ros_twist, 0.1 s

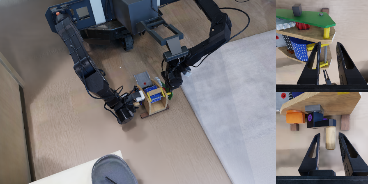R 313 -138 122, -15 61 -78, 98 -2 -20, 32. L 330 42 191, 10 -1 -100, 99 -2 10, 23. Camera 806 -337 1129, -47 20 -86, 39 92 0

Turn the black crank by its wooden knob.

right_twist: {linear: {x: 0.011, y: -0.001, z: 0.001}, angular: {x: -0.05, y: -0.04, z: -0.03}}
right_gripper: {position: 0.032}
left_twist: {linear: {x: 0.001, y: 0.002, z: -0.007}, angular: {x: 0.00, y: 0.00, z: 0.00}}
left_gripper: {position: 0.024}
